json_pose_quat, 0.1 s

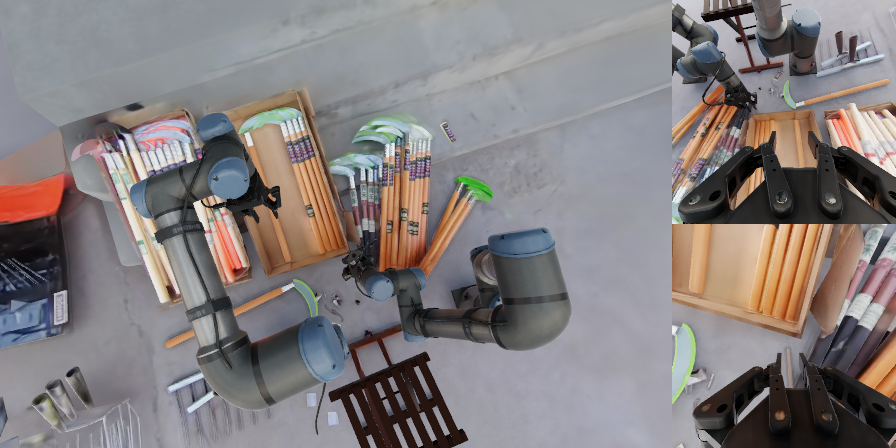R 275 60 81, 38 14 -91, 34 -94 0, 29. L 438 291 433, -46 -7 -88, 1 100 -9, 51. Camera 193 140 1295, 20 -4 -98, -24 -97 -1
{"right": {"position": [0.275, 0.060, 0.081], "rotation": [0.036, -0.963, -0.170, -0.204], "gripper": 0.029}, "left": {"position": [0.438, 0.291, 0.433], "rotation": [0.238, -0.016, -0.970, 0.042], "gripper": 0.051}}

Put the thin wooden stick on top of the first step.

{"right": {"position": [0.277, 0.061, 0.070], "rotation": [0.033, -0.968, -0.166, -0.185], "gripper": 0.022}, "left": {"gripper": 0.050}}
